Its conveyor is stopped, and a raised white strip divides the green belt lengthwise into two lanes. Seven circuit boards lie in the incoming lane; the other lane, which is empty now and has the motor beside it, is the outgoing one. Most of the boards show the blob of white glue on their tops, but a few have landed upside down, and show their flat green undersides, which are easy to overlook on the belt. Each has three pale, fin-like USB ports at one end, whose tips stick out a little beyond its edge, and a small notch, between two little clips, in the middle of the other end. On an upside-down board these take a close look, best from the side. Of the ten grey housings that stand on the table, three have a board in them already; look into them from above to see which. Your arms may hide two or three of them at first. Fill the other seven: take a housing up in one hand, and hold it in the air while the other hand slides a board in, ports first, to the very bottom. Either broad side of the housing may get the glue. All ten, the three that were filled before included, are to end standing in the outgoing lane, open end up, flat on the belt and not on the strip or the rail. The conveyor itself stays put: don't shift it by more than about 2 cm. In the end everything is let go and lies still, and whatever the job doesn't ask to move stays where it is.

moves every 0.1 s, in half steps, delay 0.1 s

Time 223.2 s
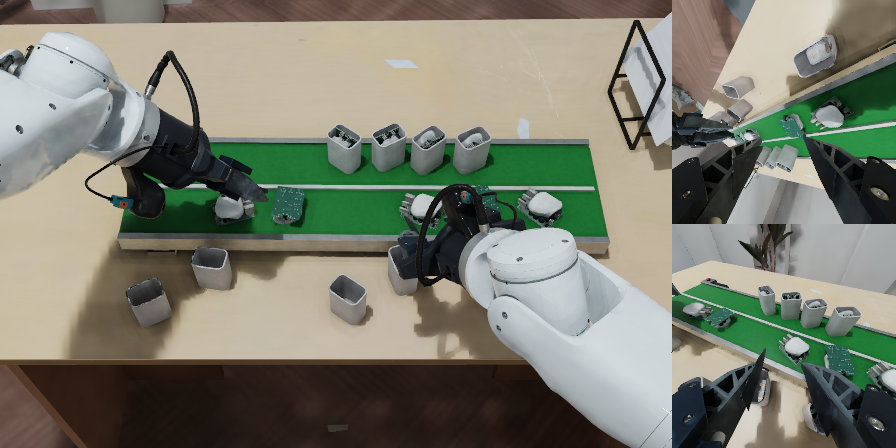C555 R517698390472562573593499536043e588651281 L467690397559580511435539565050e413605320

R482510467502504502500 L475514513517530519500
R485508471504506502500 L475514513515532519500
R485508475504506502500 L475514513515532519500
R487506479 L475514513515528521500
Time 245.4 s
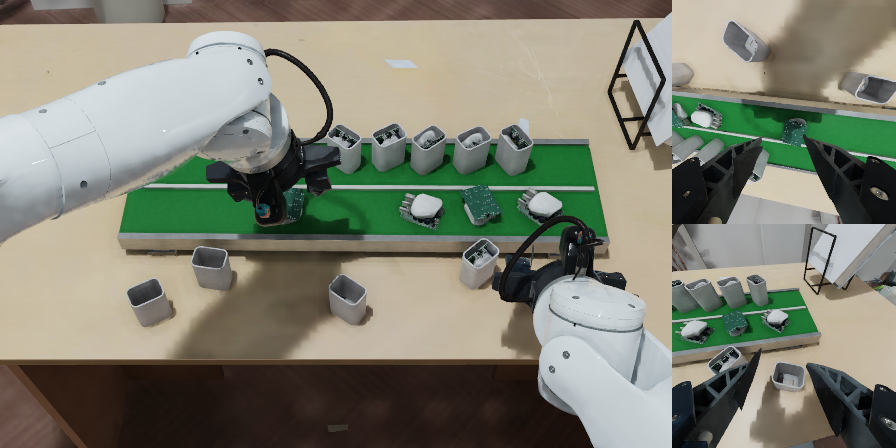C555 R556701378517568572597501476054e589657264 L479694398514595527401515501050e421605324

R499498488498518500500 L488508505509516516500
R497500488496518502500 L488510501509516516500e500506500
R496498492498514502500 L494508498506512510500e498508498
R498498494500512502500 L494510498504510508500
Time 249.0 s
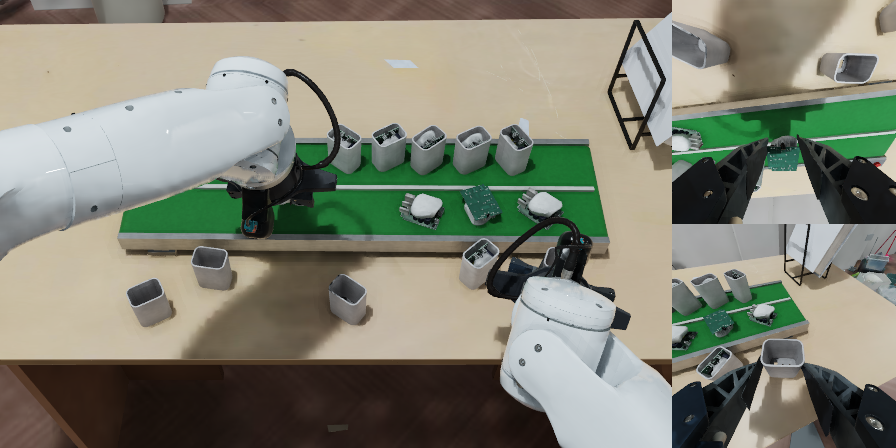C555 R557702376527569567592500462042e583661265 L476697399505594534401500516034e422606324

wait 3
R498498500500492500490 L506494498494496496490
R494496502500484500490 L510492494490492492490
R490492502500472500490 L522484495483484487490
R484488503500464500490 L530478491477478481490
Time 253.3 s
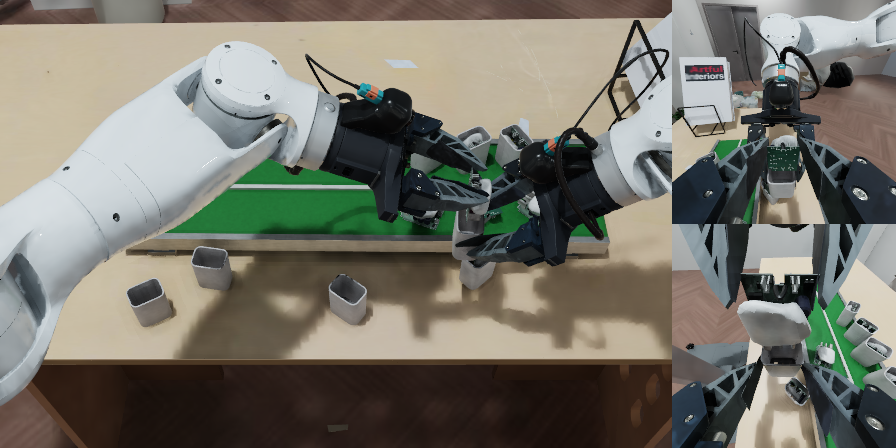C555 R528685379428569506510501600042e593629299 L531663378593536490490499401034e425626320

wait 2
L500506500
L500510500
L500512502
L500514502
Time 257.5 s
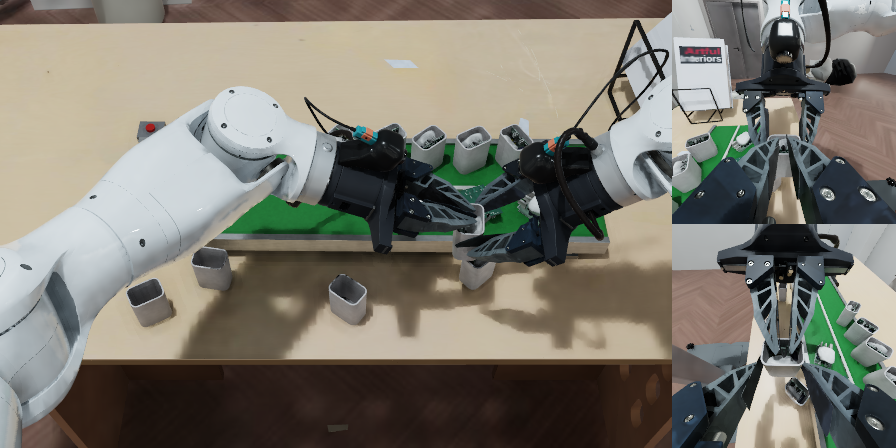C555 R528686379428570506509501600042e593629299 L530678378593536491490499400008e430631319

L502506498
L500506496
L500506496
L500506496
L500504498
L500504498
L500500500
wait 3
L490490500
L480482501
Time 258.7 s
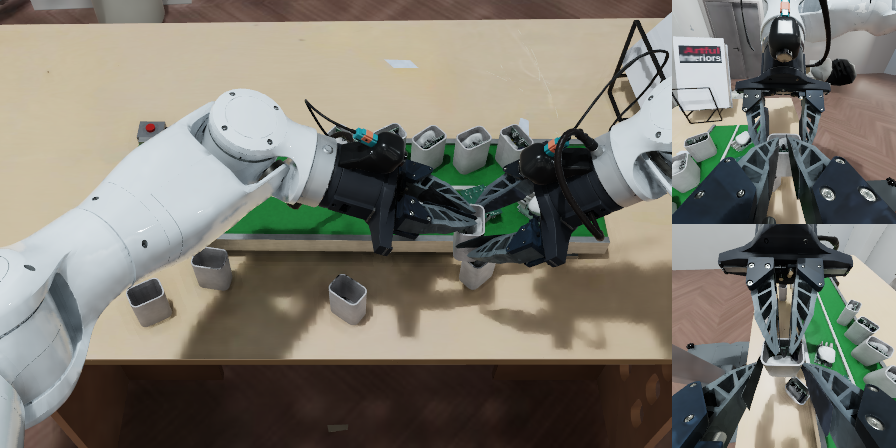C555 R528686378428569506509501600042e593629299 L530678378593536491490499400008e429631319

R511500513502510500490 L466470506500498500500
R523502525500518498490 L458460510500494502500
R540504538498524498490 L477478511500486504535
R549504552498528498490 L498504508500480506535
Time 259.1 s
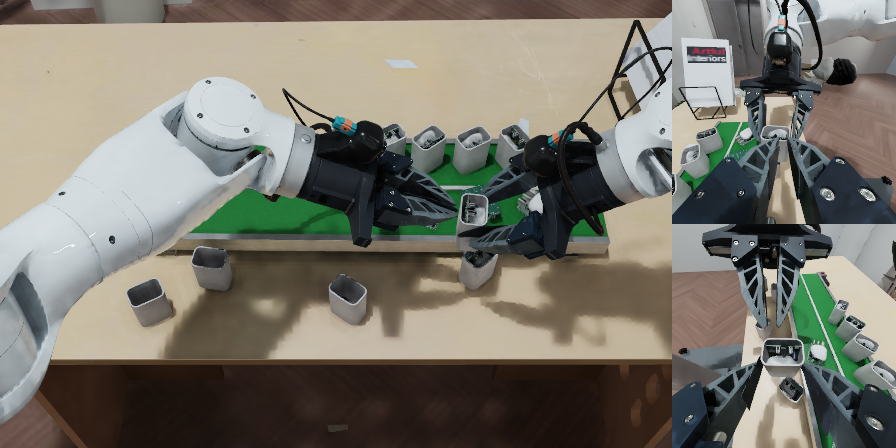C555 R530685383429569514519500598042e593628298 L523674380592538495496498400020e423630318

R551504554500528498490 L510518500498482508523
R547502554500526500490 L514526499498482508505
R547502556498528500490 L520532501498480508500
R549502558498528500490 L522538497496480508500
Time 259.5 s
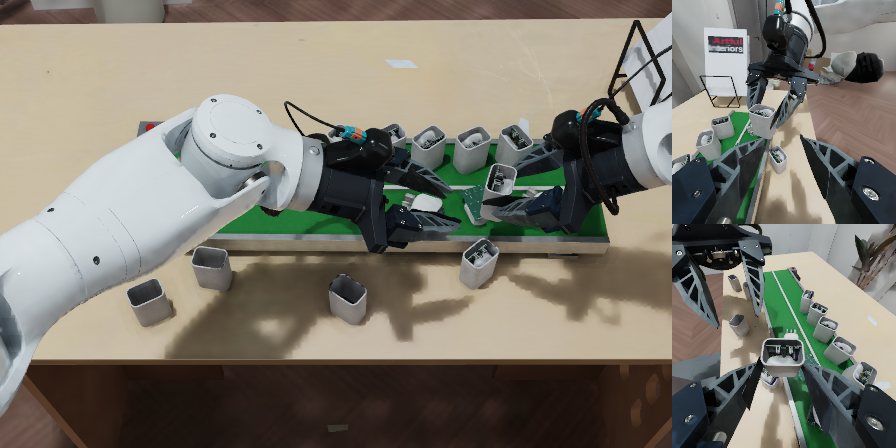C555 R540684395433569527538500593042e593628299 L526680381589544509511497401042e420632316

R549502556500528500490 L522536499496480508500
R551502558500528498490 L522536501496478510500
R549502556498528498490 L526534499496478508500
R549500558498528500490 L526530497496480508500
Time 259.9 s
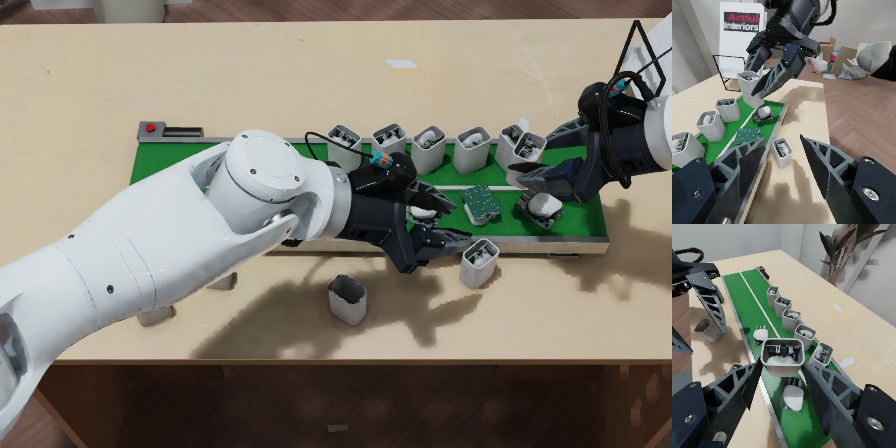C555 R549684406440569539555500584042e590627302 L529689382583551522528496404042e421635314

R549502558500528500490 L524530497496480508500
R549502558500528498490 L522524499498480508500
R547516554498530500490 L522524499496476508500
R545530552498534500490 L520522501496472510500
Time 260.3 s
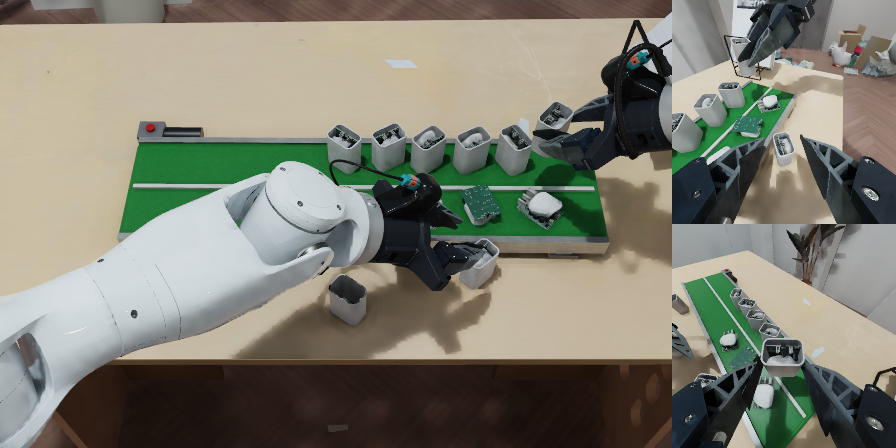C555 R559684418449569551570500571042e586627306 L532696382574558534544497410042e424639312

R532532534498526500490 L518514497496482506500
R515544515498526500490 L518510497496480506500
R510556506498530498490 L510510506496474510500
R504554494498522498490 L518506495496482506500
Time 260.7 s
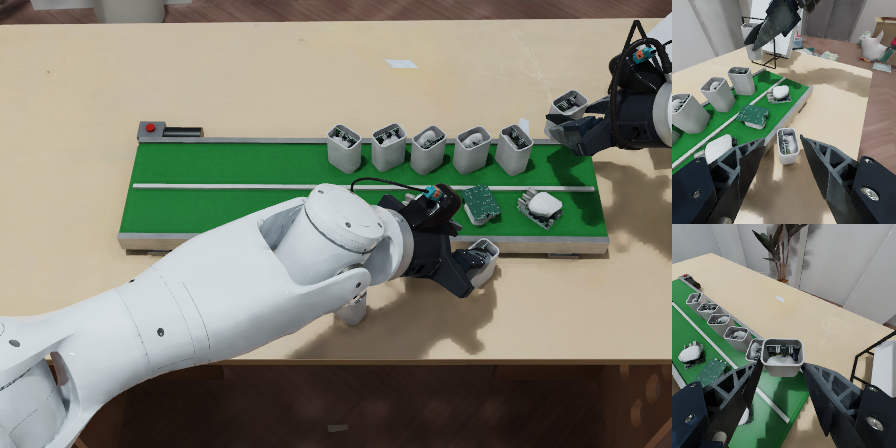C555 R563691425461569561584500554042e583629307 L534700383562565544559499419042e429644311

R504546492498512500490 L514502497498488502500e523522489
R506540494498508500490 L508502500498488502500e519520489
R502538494498508500490 L508502500498490502500
R500526494 L508498500
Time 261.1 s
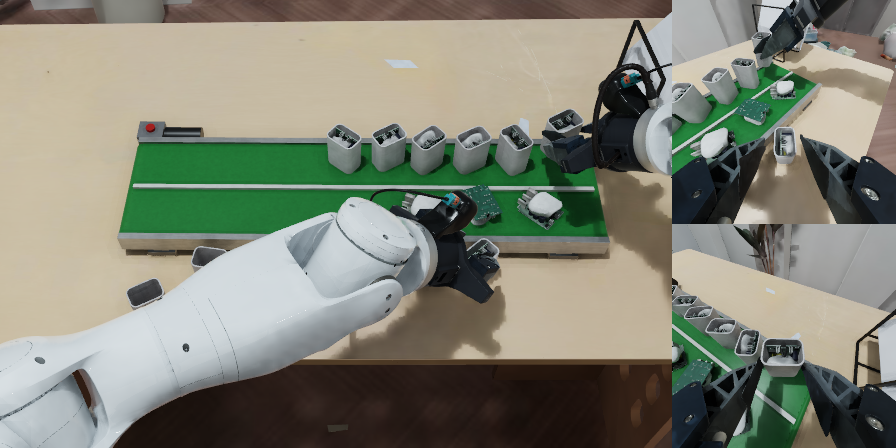C555 R564697424465569564588500548042e582634305 L535702382556567548565500424042e433647309

R500522494 L504496502
R502520498 L500498504
R504524496 L500496504
R502522496 L500496502
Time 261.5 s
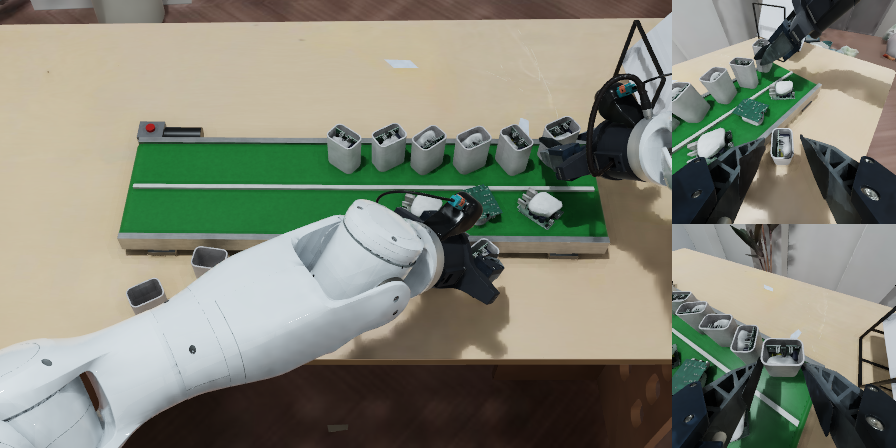C555 R564700424465569564588501547042e581635305 L536702382556567549566500424042e434648309

R502522496
R502524494
R502518496
R502512496
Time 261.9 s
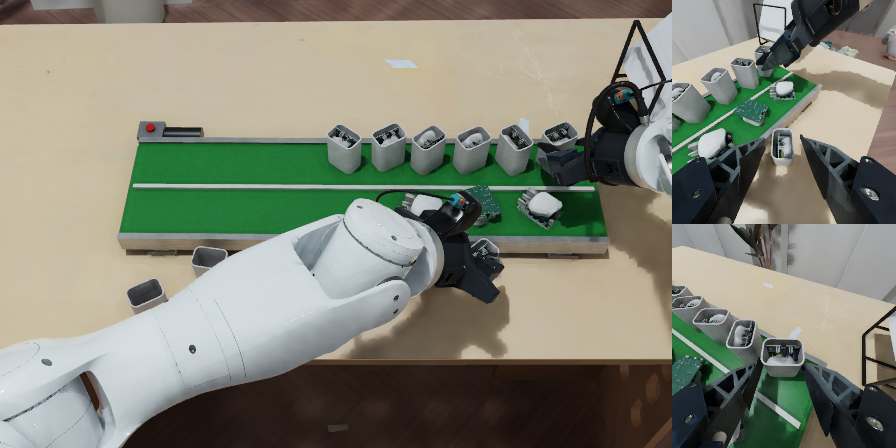C555 R563702424465569564588501547042e580635306 L536701382556567549566500425042e434648309

R502510496
R504506496
R504508496
R502508496
R502506496
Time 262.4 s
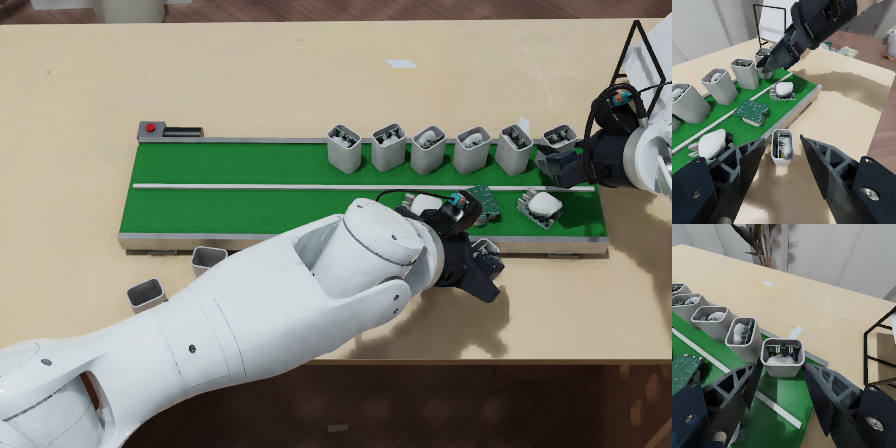C555 R564703424466569563588501547042e580635306 L536701382556567549566500425042e434648309

hold
hold
R504502500
R504500500
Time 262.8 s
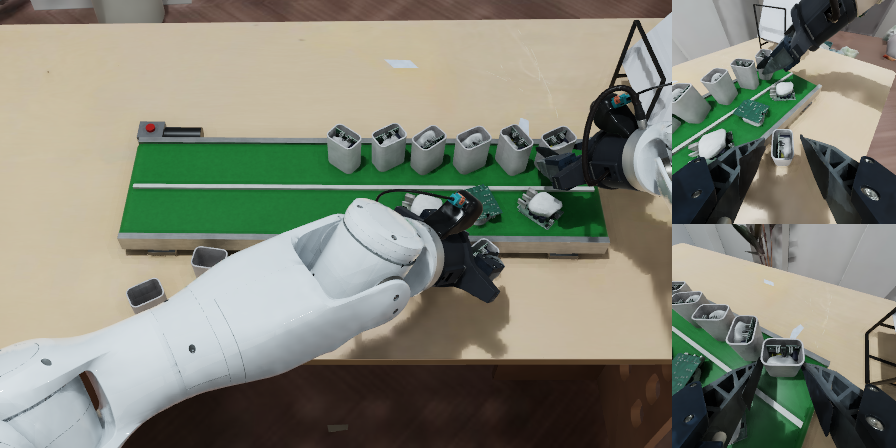C555 R563703423465569563588501548042e580635306 L536701382556567549566500425042e434648309

R504500500
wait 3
R502500500500500500514
R502500500500500500510
R500500500500500500508
hold
hold
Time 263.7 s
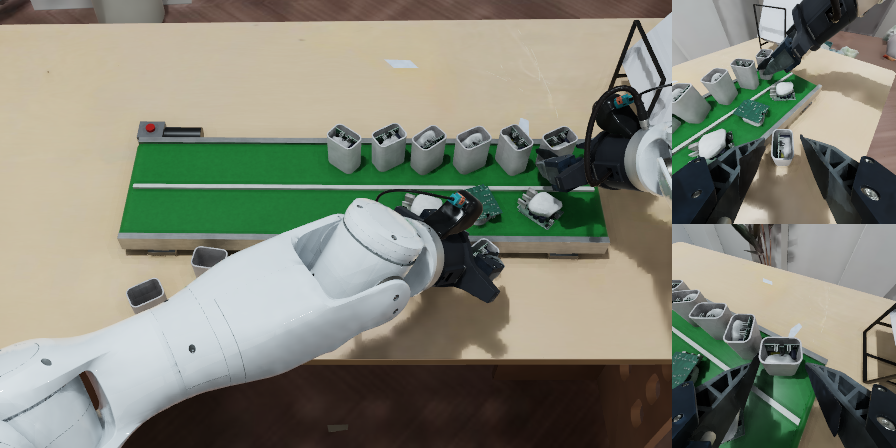C555 R564704423466570563588500547051e581635305 L536701382556567549566500425042e434648309

hold
R498486500
R498472500
R498448500
R498430500502502502500
R490430496512508507500
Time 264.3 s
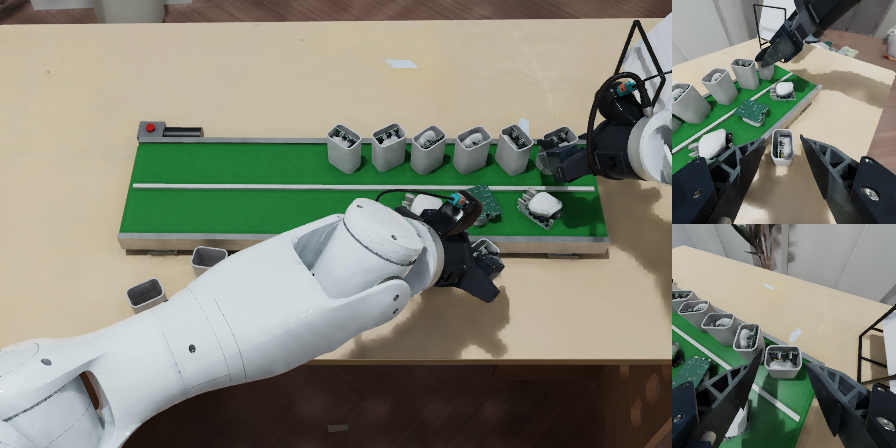C555 R563695423466570563588501547051e584635302 L536701382556567549566500425042e434648309

R484442493519514513500
R481476483521518517500
R483494485521518517500
R489516485513512513500
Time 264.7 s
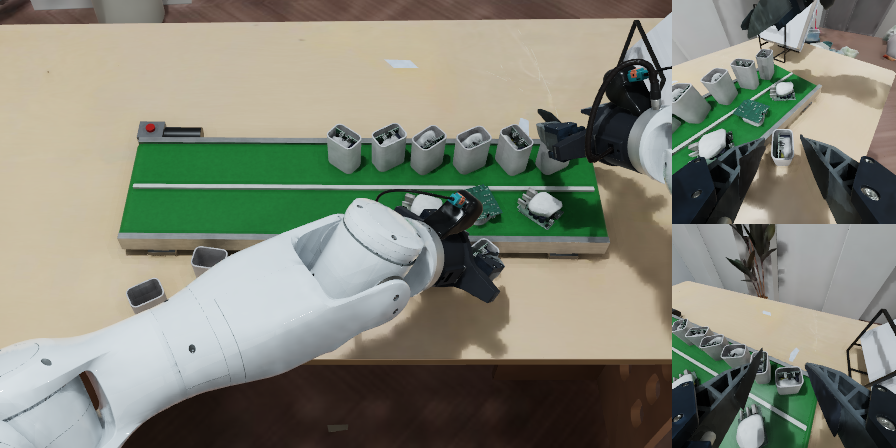C555 R560686423468555577593503536051e589640294 L536701382556567549566500425042e434648309

R494522490506508508500
R498520498504508506500
R494514498502504506500
R496514498
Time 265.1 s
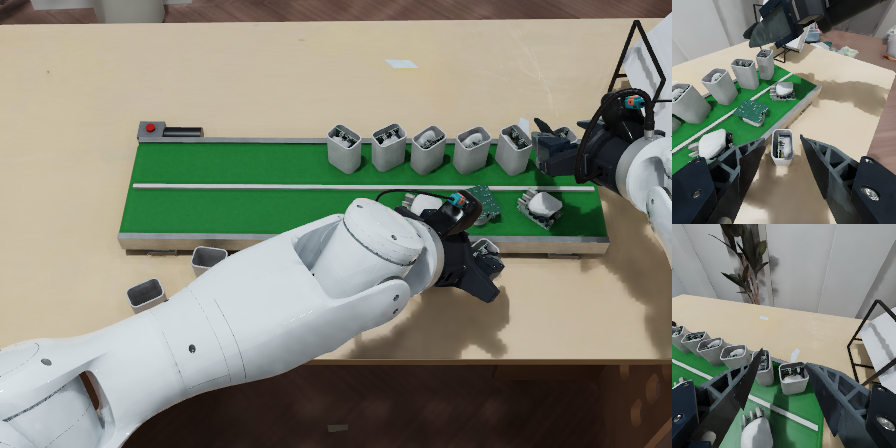C555 R560689422470551581595506532051e589644290 L536701382556567549566500425042e434648309

R500514500
R498512498
R496508498
R498504498
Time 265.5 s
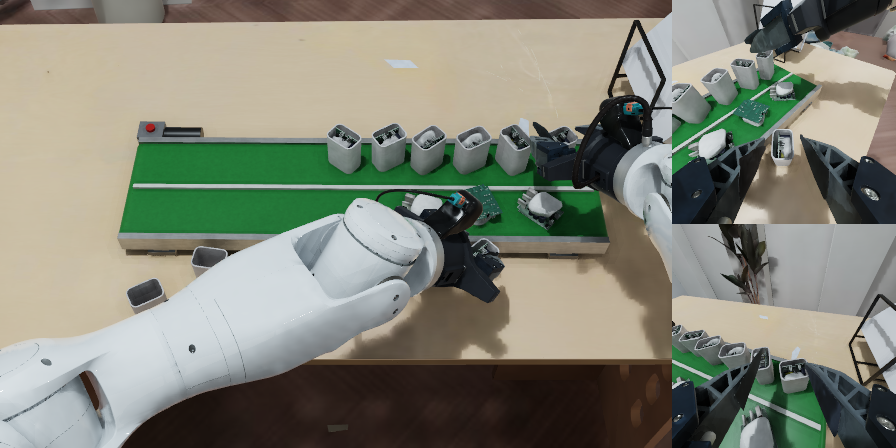C555 R560691422470551581595507531051e588645290 L536701382556567549566500425042e434648309

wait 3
L504508504
L508516508
L512530505
L512540505
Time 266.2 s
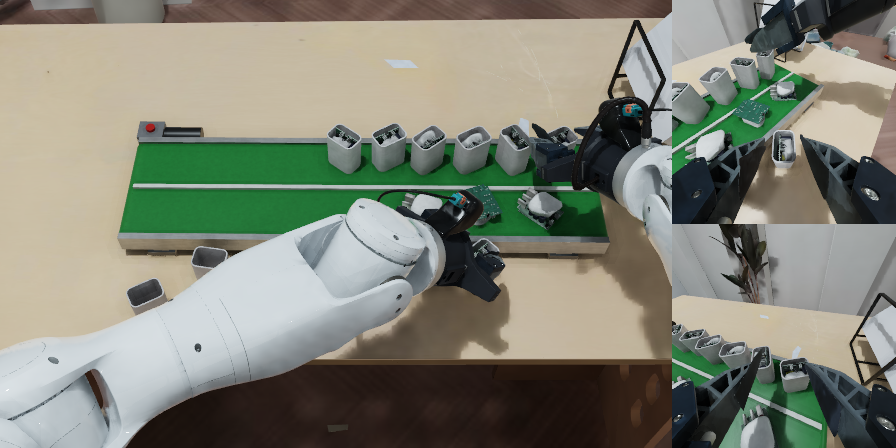C555 R560691422470551581595507531051e588645290 L537704384556567549566500425042e436648309

L506542502
L502538498
L502528496
L502522496
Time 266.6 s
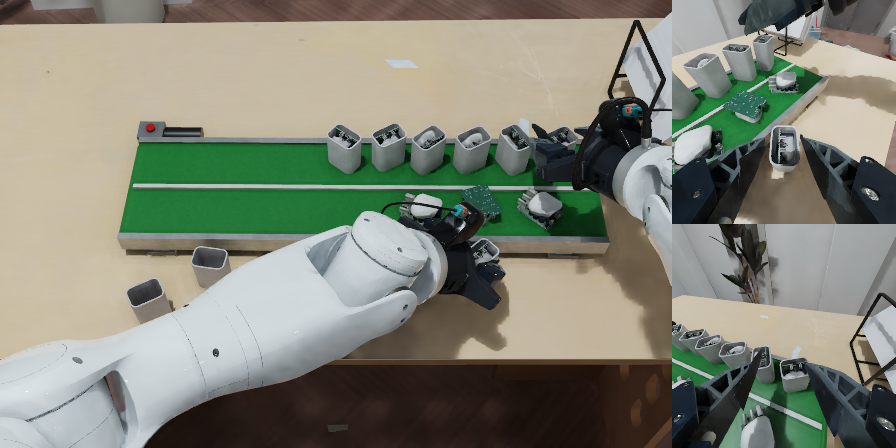C555 R560691422470551581595507531051e588645290 L538710385556567549566500425042e438648309

L502514496
L502510496
L502506496500502500460
L502506496500502500460
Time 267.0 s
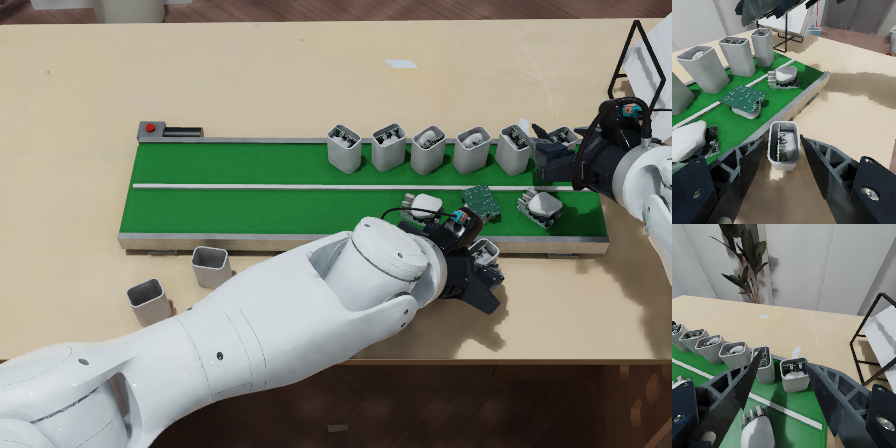C555 R560691422470551581595507531051e588645290 L538711384556567549566500425030e439649309

L500504498500500500471
L500504498500500500471
L500504498500500500471
L500490498
L500476498
L500448500
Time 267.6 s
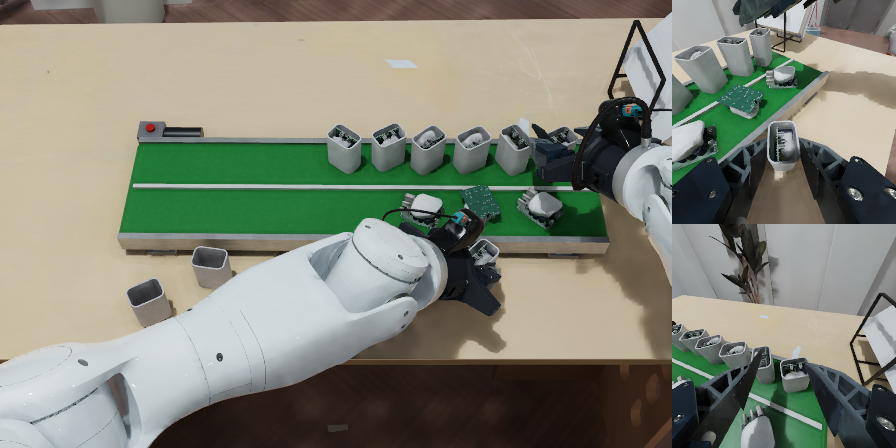C555 R560691422470551581595507531051e588645290 L538710383556567548565500424030e438648309

L502424504
L504418506
L504422504
L502452504
